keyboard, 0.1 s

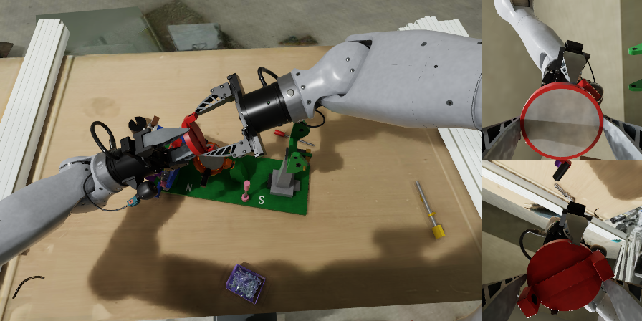R -67 424 269, -90 38 -19, 33 36 -87, 66. L -83 429 271, 90 -40 20, 35 91 21, 65. Camera 757, 0 89 46, 100 0 0

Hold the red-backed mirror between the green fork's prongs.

R> z15 L> x41
